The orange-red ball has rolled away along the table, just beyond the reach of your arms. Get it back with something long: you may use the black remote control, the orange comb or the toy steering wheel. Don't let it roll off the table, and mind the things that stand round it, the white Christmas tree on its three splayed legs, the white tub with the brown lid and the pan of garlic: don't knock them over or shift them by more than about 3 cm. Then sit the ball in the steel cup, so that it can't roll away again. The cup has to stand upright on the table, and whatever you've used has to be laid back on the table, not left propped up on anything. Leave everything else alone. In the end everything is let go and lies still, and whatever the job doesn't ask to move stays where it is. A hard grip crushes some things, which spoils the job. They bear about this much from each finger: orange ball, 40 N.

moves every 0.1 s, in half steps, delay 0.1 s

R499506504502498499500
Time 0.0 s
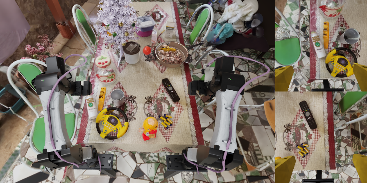C558 R573660349501589545600501496095 L426659352502589546600498501094

R496512507504498501500
R493530519511494501500
R487536529520490503500
R480550545532484503495
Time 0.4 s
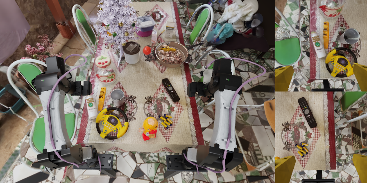C558 R572668349500590543600502497095 L426659352502589546600498501094

R474556562543478504495
R469572582554472505493
R464576598562466505495
R461576611568464505494
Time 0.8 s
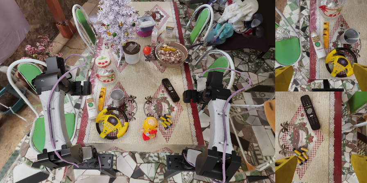C558 R570684352493586551600506504087 L426659352502589546600498501094

R457568618574462506500
R458556622576464505494
R460552622576464505500
R464540614572466504495
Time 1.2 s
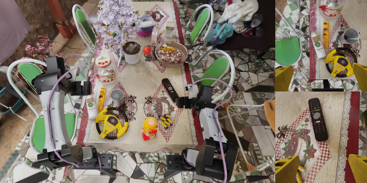C558 R564709364479572566597509521079 L426659352502589546600498501094

R466524606570468503500
R471498594565472502500
R473484581560476499500
R478472562551480498500
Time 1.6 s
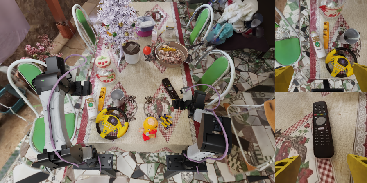C558 R561721373470559575595508531076 L426659352502589546600498501094

R480470545541484499500
R484466532531488499500
R485470521523490500500
R485476513516492499500
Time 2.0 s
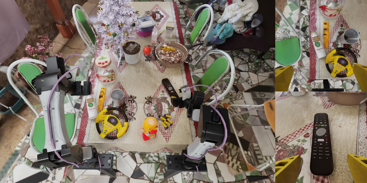C558 R560720379467548581593503536076 L426659352502589546600498501094

R486484508510492499500
R487488506508492500500
R488490503506494500500
R491492505506494500500
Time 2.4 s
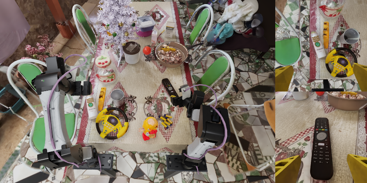C558 R559718380466545582593501538076 L426659352502589546600498501094

R492494502
R496498501
hold
hold
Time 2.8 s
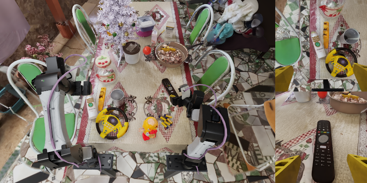C558 R558717380464543583592500540076 L426659352502589546600498501094

hold
hold
R502512499
R500522500
R499544498498500501493
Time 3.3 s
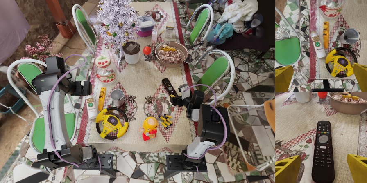C558 R558719380464543583592500540076 L426659352502589546600498501094

R499556498500498500493
R501552502502498499495
R502538506
R503518510510500497500
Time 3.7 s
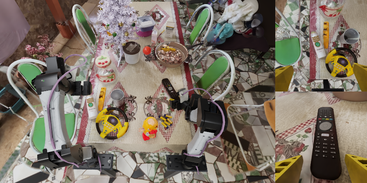C558 R557730379463547580591503541069 L426659352502589546600498501094

R503508510510500497500
R502504508508500498500
R502502506
R503500503
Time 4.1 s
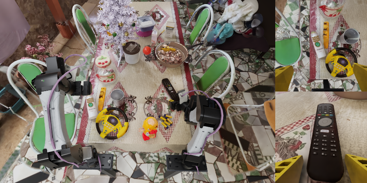C558 R557732380463544582591501541069 L426659352502589546600498501094

hold
hold
hold
hold
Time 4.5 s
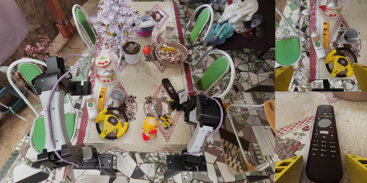C558 R558731380463543582591500541069 L426659352502589546600498501094

hold
R502502499498500501460
R502500499500500500460
R502500499500500500460
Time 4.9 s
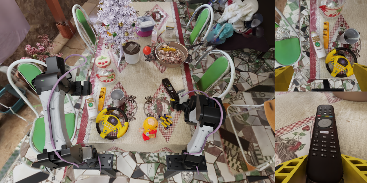C558 R557732380463543582591500541049 L426659352502589546600498501094

R500500500500500500460
R500500500500500500460
R500500500500500500460
hold
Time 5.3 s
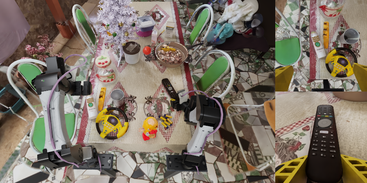C558 R557732380463543582591500541047 L426659352502589546600498501094

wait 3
R500492500
R500484500
R500458500
R499434498
R491410505
R483396513
R460400528504500501490
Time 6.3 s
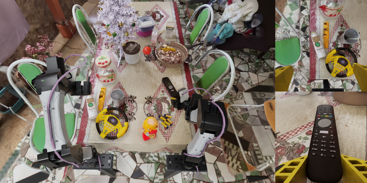C558 R557724379462544581591501542047 L426659352502589546600498501094

R441404542502500501490
R418412557502500501490
R408416564503502503490
R413420567505506503490
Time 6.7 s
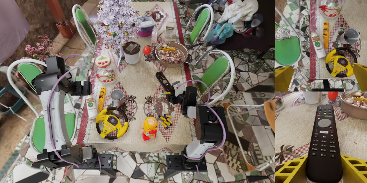C558 R545714384458545579588500547047 L426659352502589546600498501094

R423422564507508502490
R444436558507512502490
R456450550505512503490
R474462539503512503490
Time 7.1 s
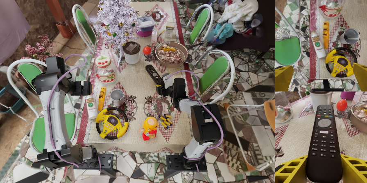C558 R529705392456544578587499550047 L426659352502589546600498501094

R482464532503510503490
R494462529507510504490
R499460525509508504490
R500462523509508504490
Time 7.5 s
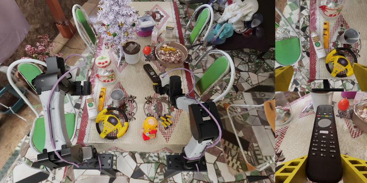C558 R527705393457546578588500548047 L426659352502589546600498501094

R500460521509506504490
R500460521509506504490
R498458521511506503490
R497462520511506503490
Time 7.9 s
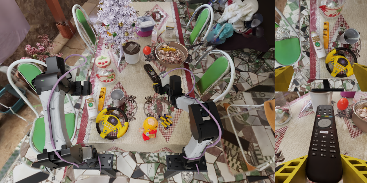C558 R528704394458545579588500547047 L426659352502589546600498501094

R499472513509504502490
R500480506507502502490
R502484506505502503490
R499484504
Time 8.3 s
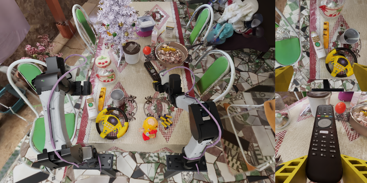C558 R527702395459544580589500546047 L426659352502589546600498501094

R499486504
R501490502
R500492500
R499494498
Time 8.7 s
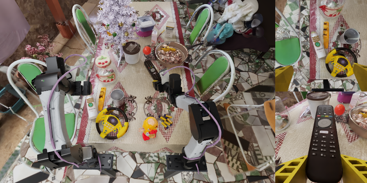C558 R527701396459542581589500545047 L426659352502589546600498501094

R499496498
R499496498
R499496498
hold
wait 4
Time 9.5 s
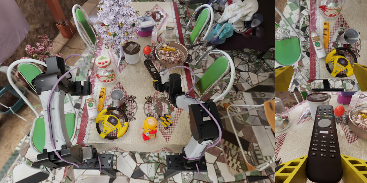C558 R527700396459542581589500545047 L426659352502589546600498501094

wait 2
R499504504
R499504511500502500490
R496506530500508500490
R493510550500514500490
R490520576500522500490
R493536591496530499490
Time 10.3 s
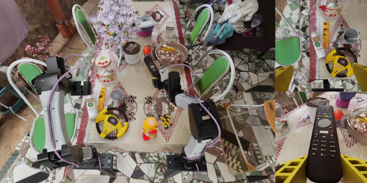C558 R526697400461539583590499543047 L426659352502589546600498501094

R495546605496534499490
R498544615496538499490
R499544621496532499490
R501548620494528500490
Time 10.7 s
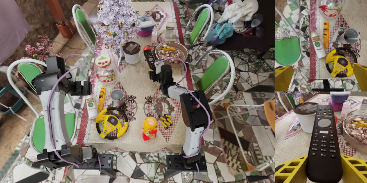C558 R522698420473536589596499529047 L426659352502589546600498501094

R502554616491520498490
R499564613487514498490
R497570611484508496490
R498576609484506496490
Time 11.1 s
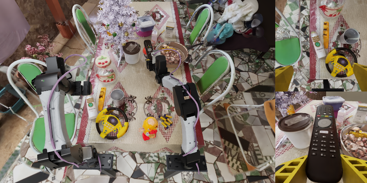C558 R519697441478532592597500524047 L426659352502589546600498501094

R500584600482506495490
R503590591482504495490
R509600574479504493490
R511606559477504494490
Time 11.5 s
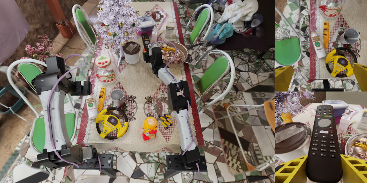C558 R515698458478530593597500523047 L426659352502589546600498501094

R513616538477504494490
R513618523477504494490
R512622507477502494490
R515616502482502495490
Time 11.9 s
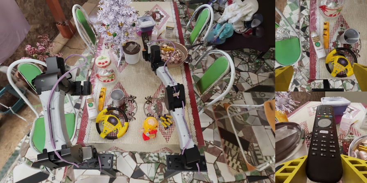C558 R515705464479532592597500522047 L426659352502589546600498501094

R516598498484502494490
R515584496486502496490
R516580485488502495490
R519578474488502495490
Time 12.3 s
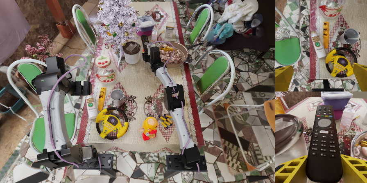C558 R515711463479535591597500522047 L426659352502589546600498501094

R522560454491502496490
R523508443
R525508426
R522510425
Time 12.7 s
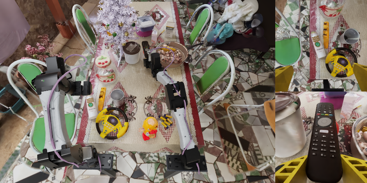C558 R517717454479540590597500522047 L426659352502589546600498501094

R521510429
R521508436
R518506447
R515502456500504500490
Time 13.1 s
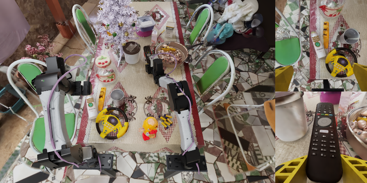C558 R520719443480540589597500522047 L426659352502589546600498501094

R511502472
R508502479
R507498488
R505494490
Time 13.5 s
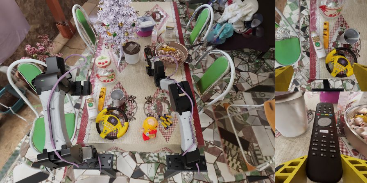C558 R521719440480540590598500522047 L426659352502589546600498501094

R506480492
R505468490
R505460490
R505460490
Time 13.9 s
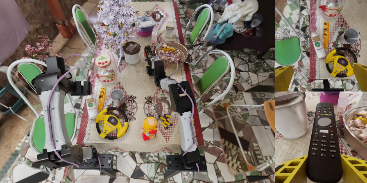C558 R521714439480538590598500522047 L426659352502589546600498501094

R506472492
R504486493495502497490
R505498495495502497490
R505500495
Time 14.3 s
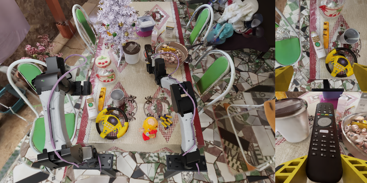C558 R521711439480539590598500522047 L426659352502589546600498501094

R503496497
R503496497
R503494497
R503494497
R503494497
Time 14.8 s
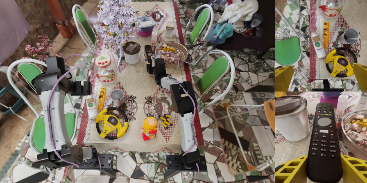C558 R521711439480540590598500522047 L426659352502589546600498501094

R504494499
R502496499
hold
hold
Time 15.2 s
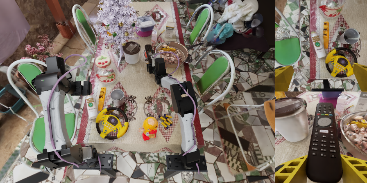C558 R522710439481539590598499521047 L426659352502589546600498501094

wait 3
R498502507
R498502515
R496500538500502500490
R496502559
R495520585498506499490
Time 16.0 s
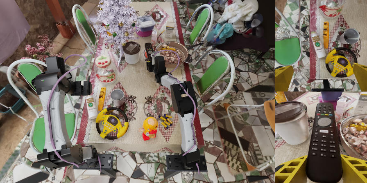C558 R521702443481535592598500521047 L426659352502589546600498501094

R498556594491508496490
R503592589482508495490
R507610577478508496490
R511620553476506496490
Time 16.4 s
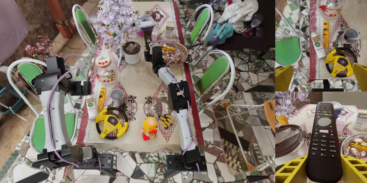C558 R518698459482530594598499519047 L426659352502589546600498501094

R512620536478506496490
R513622517478504496490
R515620508480504497490
R515610502483504499490
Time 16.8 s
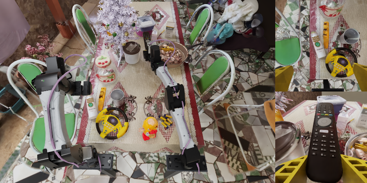C558 R517704463483533593598499518047 L426659352502589546600498501094

R515596502487504499490
R515586496489502499490
R516584489490502501490
R519580472489502499490
